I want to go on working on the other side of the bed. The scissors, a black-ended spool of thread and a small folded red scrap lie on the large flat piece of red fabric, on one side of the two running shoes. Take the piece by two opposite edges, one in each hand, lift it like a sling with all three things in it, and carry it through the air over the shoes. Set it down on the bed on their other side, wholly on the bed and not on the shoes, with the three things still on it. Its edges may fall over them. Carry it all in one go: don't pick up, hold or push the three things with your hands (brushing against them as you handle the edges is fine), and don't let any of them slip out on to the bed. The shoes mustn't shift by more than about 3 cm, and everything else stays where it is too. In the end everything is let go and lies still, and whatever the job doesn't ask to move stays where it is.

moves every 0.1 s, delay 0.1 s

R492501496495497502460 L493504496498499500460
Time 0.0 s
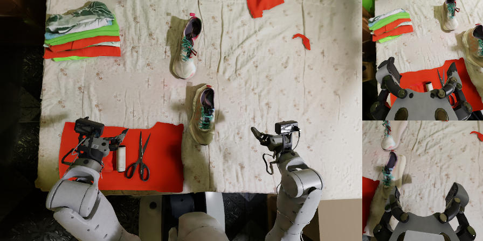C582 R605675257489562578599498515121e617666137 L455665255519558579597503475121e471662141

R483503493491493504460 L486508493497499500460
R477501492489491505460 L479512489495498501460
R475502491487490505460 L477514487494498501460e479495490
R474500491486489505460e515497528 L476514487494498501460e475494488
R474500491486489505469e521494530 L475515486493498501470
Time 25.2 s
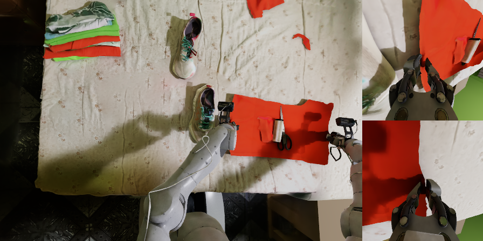C582 R725721242524593528597478490011e662629171 L587719257548584526587452490008e502640190

R498508503 L502506497500500501493
R498508503 L502506497500500502493
R498505502 L502504497
R497502502 L502501497
R497501503 L502500498
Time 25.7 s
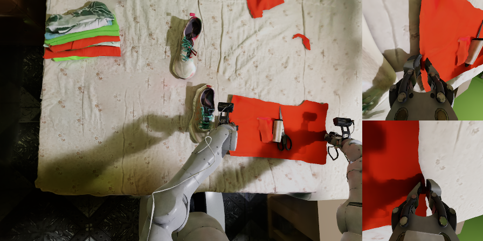C582 R725724242525593528597477490011e660630174 L587721257546585526589455491008e504639190

R498501502 L502500498
R498501502 L502500498
R498500502 L502500498
R498500502 L502500498
R498500501 L502500498
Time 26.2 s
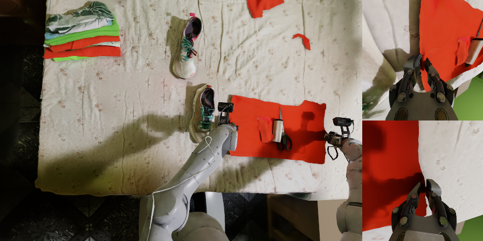C582 R725724243525593528597477490011e660630174 L587721257546585526589455491008e504639190

L502500498
L502500498
L502500498
L502499498
L502499499
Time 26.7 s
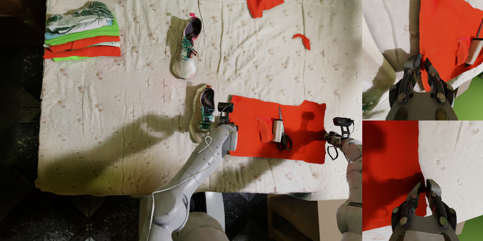C582 R725723243525593528597477489011e660630174 L587721256546585526589455491008e504639190

L502500499
L502500499
L502499499
R499501501500500500532 L502499499500501499535
R499501501500500500532 L502499499500501499535
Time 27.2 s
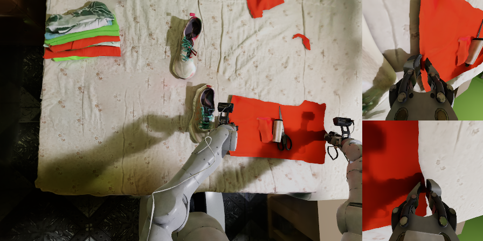C582 R725724243525593528597477489017e660630174 L588721256547584526588454490015e504640190

R500501500500500499525 L499500501500500500527
R504499497499500499507 L494502504500499501509
R504499496 L495501504
R503499498 L496500503
L498499503
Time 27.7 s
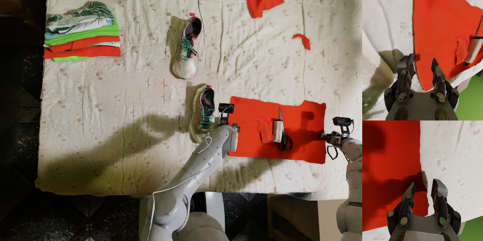C582 R724724243525593528597477489042e660630174 L588721256547584525588454490042e503640190

L499499502
R501487499 L497485501500500498500
R501474500 L495471500500500496500
R503461499 L493460500500500493500
R503456498 L493456498499500492500
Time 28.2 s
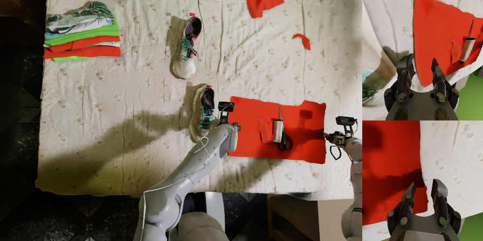C582 R724715243525593528597478489042e664627168 L586711256551582525586450490042e495641191

R504454499 L492454499499500492500
R504454500 L492454499499500493500
R503460500 L493460499500500494500
R503465500 L494464500500500494500
R502481499 L496480500500500497500
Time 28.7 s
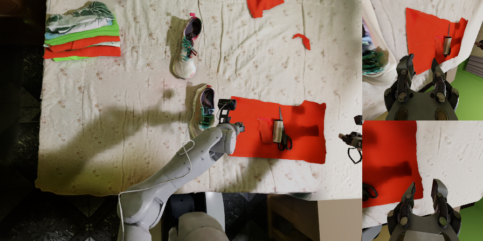C582 R724696243525593528597477490042e671619159 L582691256560576524580440491042e483642191

R502492500 L498493501
hold
hold
hold
hold
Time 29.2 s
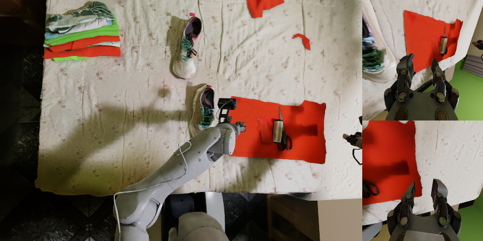C582 R725694243525593528597477490042e672617158 L582689256561576524579439491042e481641191

hold
hold
hold
hold
hold
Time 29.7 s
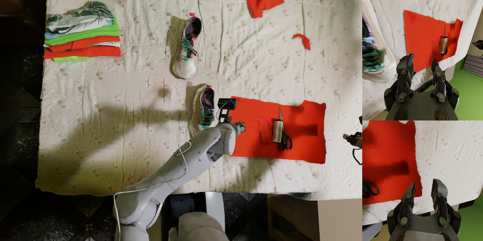C582 R725694243525593528597477489042e672617158 L582689256561576524579440491042e481641191

hold
hold
hold
hold
hold
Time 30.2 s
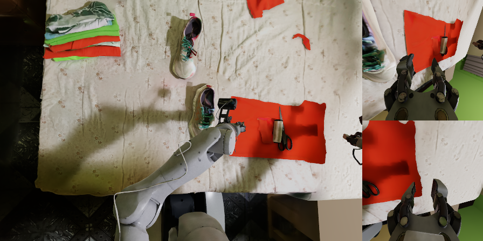C582 R725694243525593528597477489042e672617158 L582689256561576524579440491042e481641191

done
